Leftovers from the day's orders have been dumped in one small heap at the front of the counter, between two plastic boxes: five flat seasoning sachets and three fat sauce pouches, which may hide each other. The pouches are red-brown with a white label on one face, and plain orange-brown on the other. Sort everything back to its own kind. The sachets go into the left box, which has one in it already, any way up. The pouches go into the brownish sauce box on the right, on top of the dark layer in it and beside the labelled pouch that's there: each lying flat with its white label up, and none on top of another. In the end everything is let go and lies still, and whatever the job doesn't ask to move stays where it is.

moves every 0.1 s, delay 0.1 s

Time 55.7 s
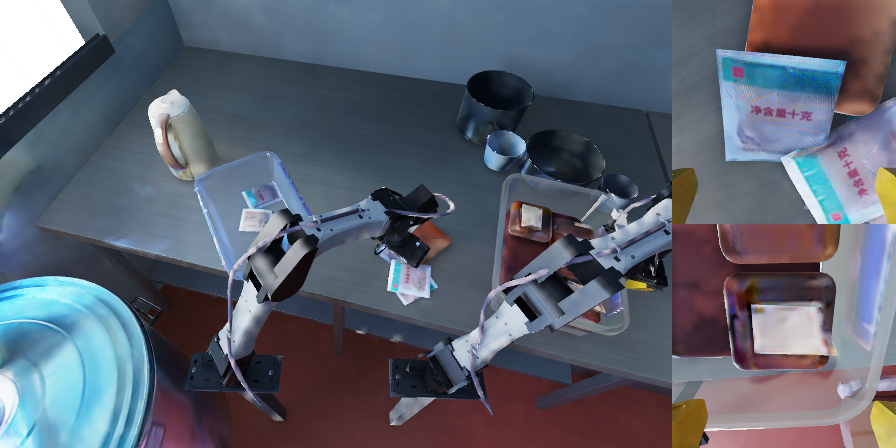C556 R636674334506600503595495468083 L538705371520595526577501437093

L509538519504508503500
L508529519504505500500
L508518518504503498500
L507505515504501497500
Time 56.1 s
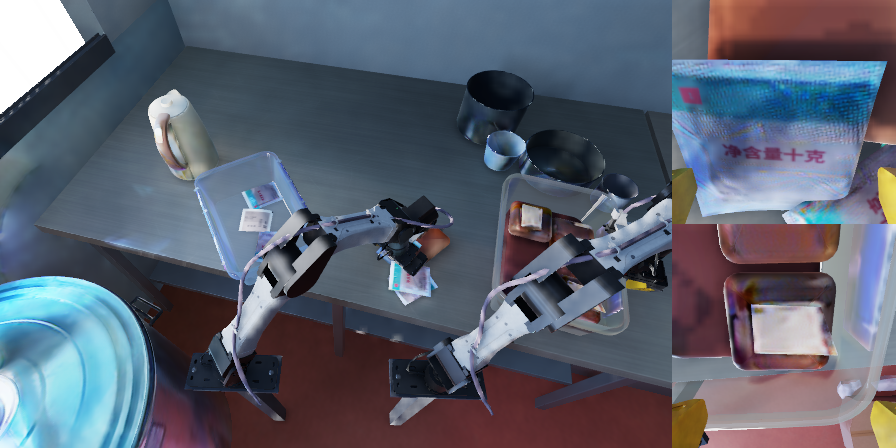C556 R636674334506600503595495468083 L540717373517596524572505431093

L504505512503501498500
L501502508
L501499507
L500499507502500499495
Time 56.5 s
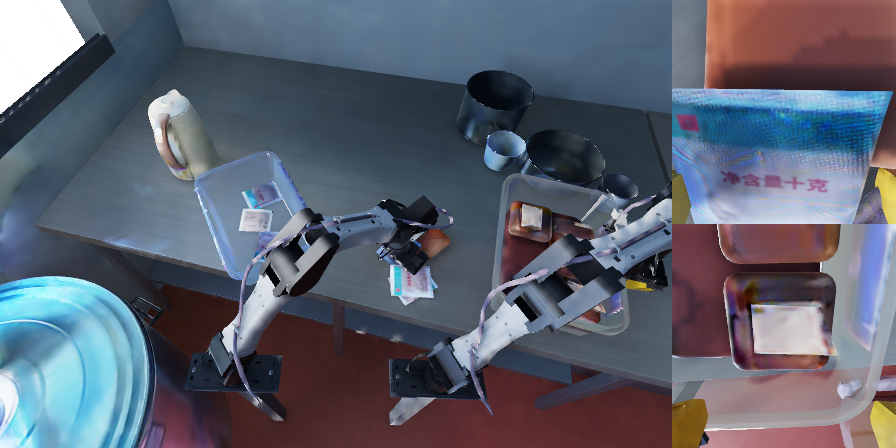C556 R636674334506600503595495468083 L541719375518595526572505431093

L500499507502500499495
L499499506502500499490
L499499504501500499490
L499500501501500500490
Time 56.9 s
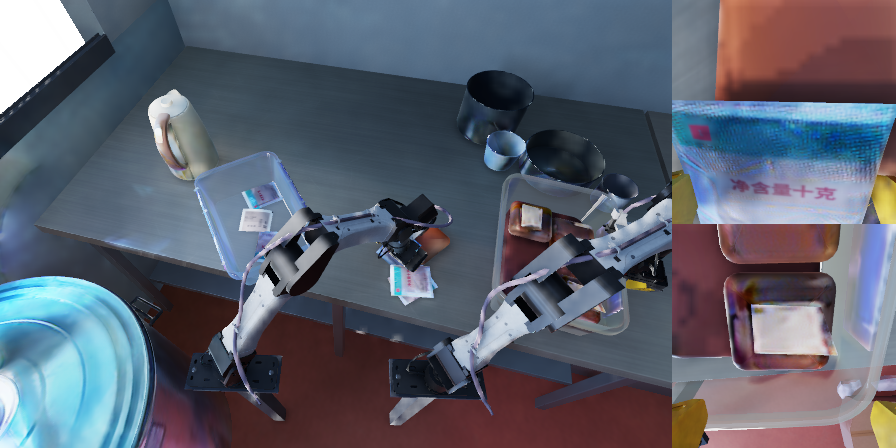C556 R636674334506600503595495468083 L541718377519594527572506431083

L499501499500500500490
L499501498500500500490
L499501498500500500490
L499485498499500501490
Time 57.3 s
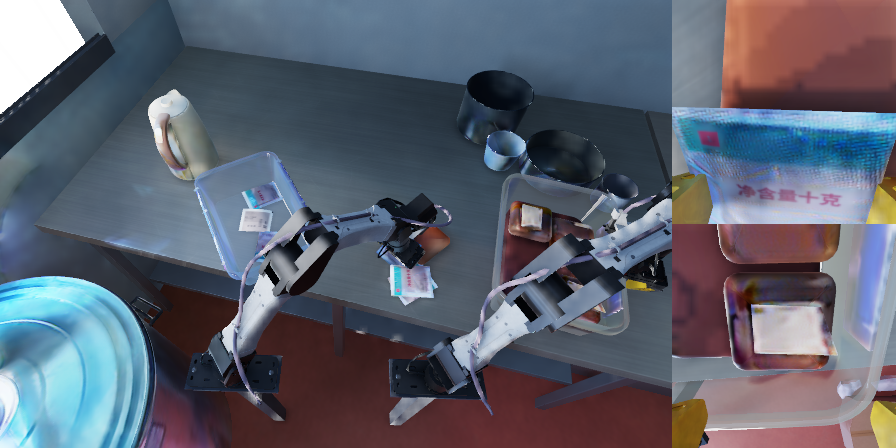C556 R636674334506600503595495468083 L541718377519594528572506431069

L499468498499500501490
L499452498499500500490
L500441499500500499495
L498453497500500500495
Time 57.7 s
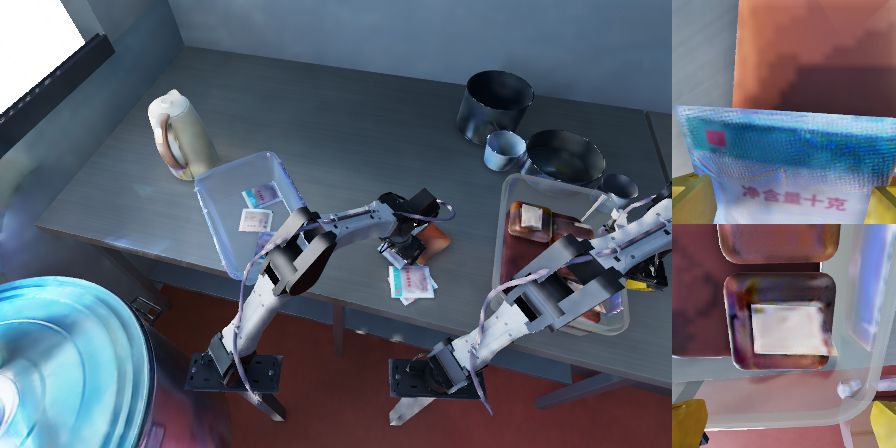C556 R636674334506600503595495468083 L542713378518594527572506431065

L496466496500500500495
L494478495500500500505
L495483495
L497483497
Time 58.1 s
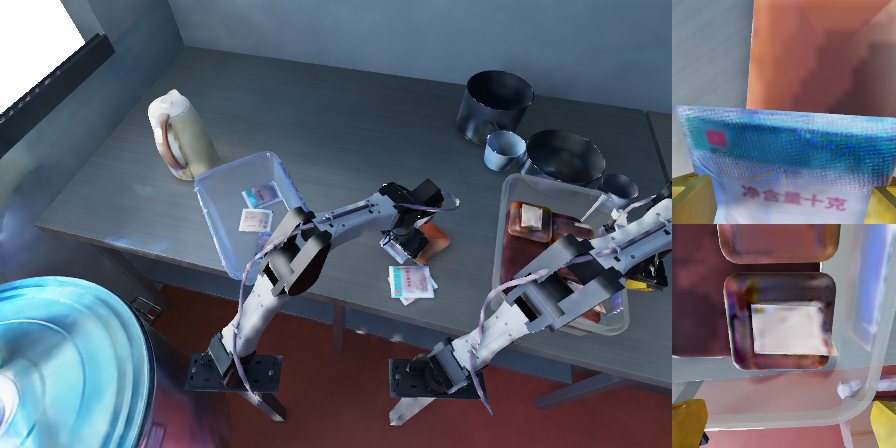C556 R636674334506600503595495468083 L542707378518595527572506431065

L498483497
L499484498
L501487499
L501494500
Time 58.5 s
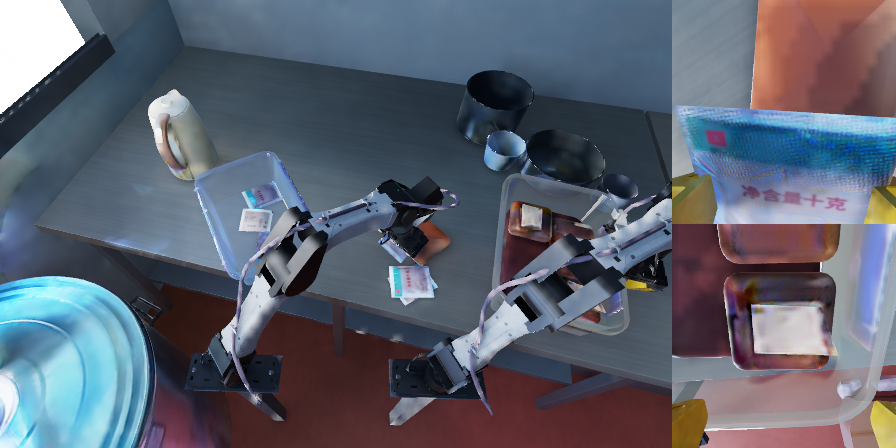C556 R636674334506600503595495468083 L541704377518594527572506431065

hold
hold
L502500501
L502500501
hold
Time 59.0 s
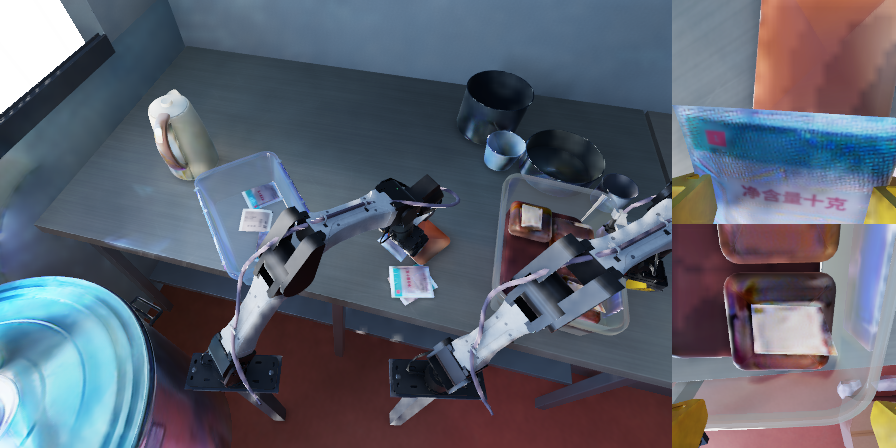C556 R636674334506600503595495468083 L541702377519594528572506431065

L501502500
L500503500
L500503500
L500503500
L500503500
R493500505500501500500 L488495501498498501500
R486501510500503500500 L475486502497496501500
R479501513500504500500 L464478502495494501500
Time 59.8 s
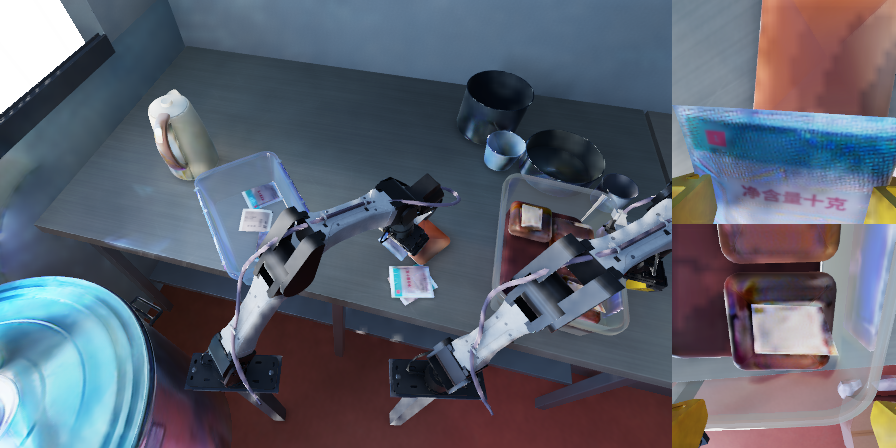C556 R636675334505600503595496468083 L541702377518594528572506431065

R482496513501504499500 L467476501496494500500
R483491513502505497500 L465474499495494499500
R483491512502506496500 L464477495494495500500
R478494514501506497500 L459479493492494501500
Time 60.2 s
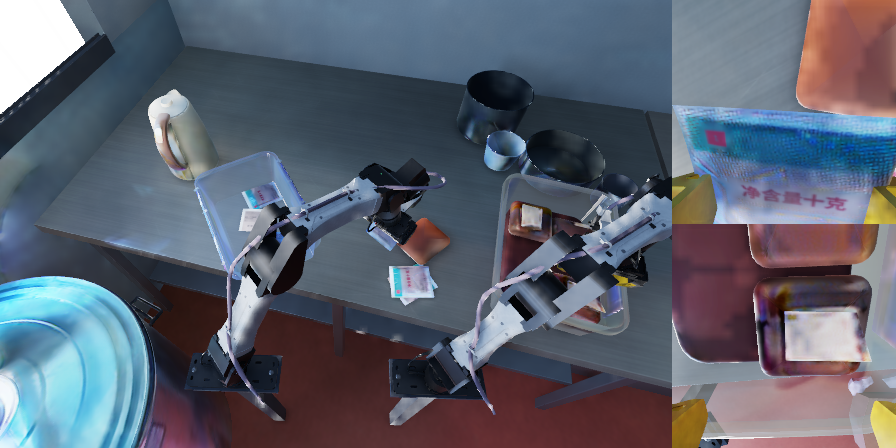C556 R630676338503600502594498465083 L532693380517594528576505436065

R483494512501505497500 L465484494493495501500
R484494513501506497500 L464484494493495501500
R483495513501507497500 L463484493493495501500
R478495515501507498500 L458482493492494502500
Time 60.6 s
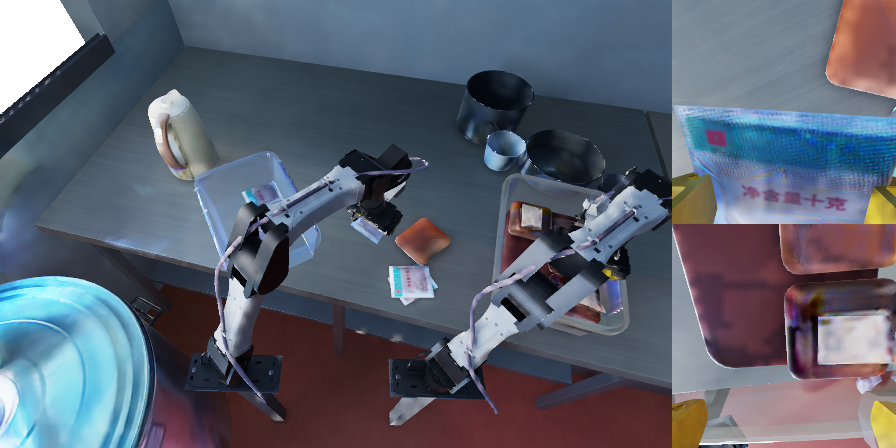C556 R623676342503600501593498462083 L522686381516595525580503440065

R473495518501507498500 L454482494492492502500
R472494519501508498500 L452484494491492501500
R477495515501508498500 L462489493492494501500
R475495516501509498500 L461494492492493501500
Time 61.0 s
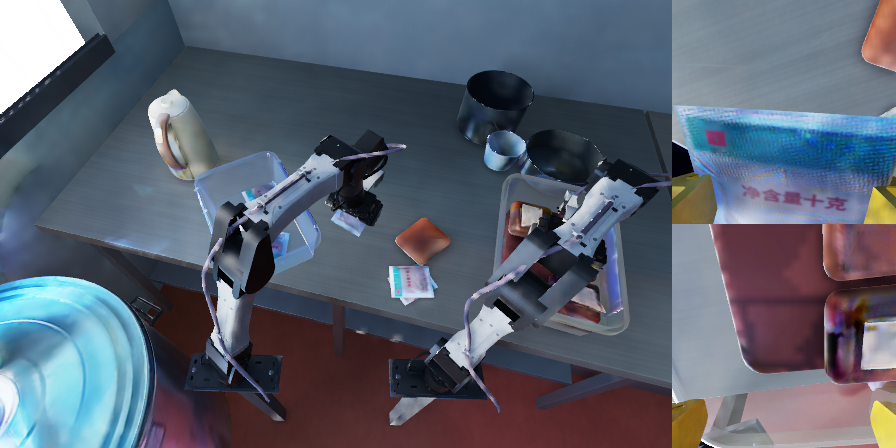C556 R615677348502600501591498459083 L508680382513597522586501448065

R472496517501510498500 L459500491491493501500
R466496521501510498500 L454503492490491502500
R464496523502510498500 L451502493490490502500
R465496522502512498500 L452502494491490502500
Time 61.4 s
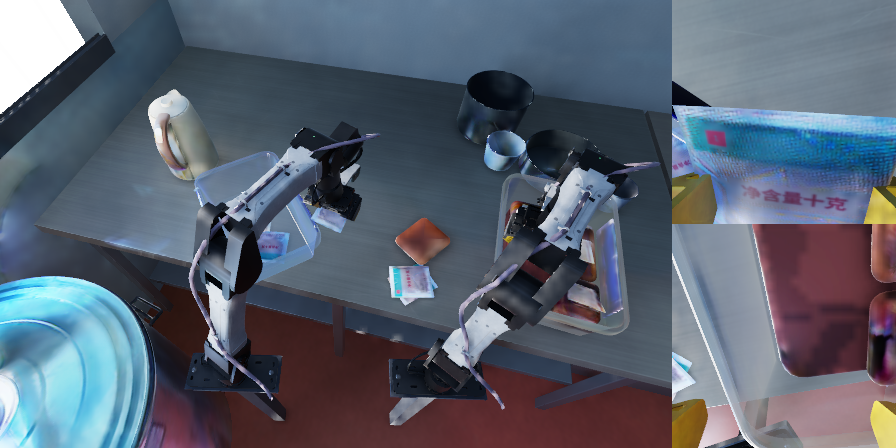C556 R605677354502600500589499454083 L496679383509598517591499458065

R465496522502512499500 L453502492491491501500
R466496523502512499500 L454502491491491501500
R466496523502512499500 L454502491491491501500
R466497523502513499500 L455502491491491502500
